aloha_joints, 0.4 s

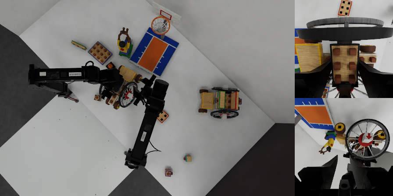R joints 26 104 113 -69 -41 112, 333 -15 244, 0 75 -66, -97 -17 -20, 36. L joints -40 87 76 -57 11 33, 247 57 143, 12 -38 -92, -96 -27 -1, 63. Camera 244 -179 1233, 8 7 -99, 71 -70 0
[-0.695, 1.521, 1.328, -1.004, 0.197, 0.570, 0.72, 0.457, 1.821, 1.965, -1.203, -0.710, 1.947, 0.41]

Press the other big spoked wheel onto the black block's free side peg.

[-0.911, 1.783, 1.496, -1.078, 0.071, 0.381, 0.25, 0.214, 1.827, 1.975, -1.218, -0.713, 1.945, 0.41]
